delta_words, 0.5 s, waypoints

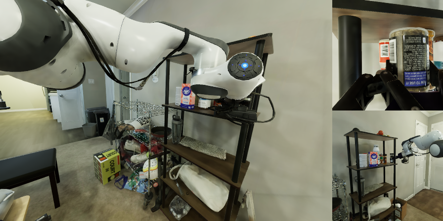R 321 59 549, 43 35 83, -89 1 45, 51. Camera 124, 1 20 98, 100 -5 0

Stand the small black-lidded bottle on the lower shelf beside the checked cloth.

R left 18 up 1 near 67 tipaway 0 close 40
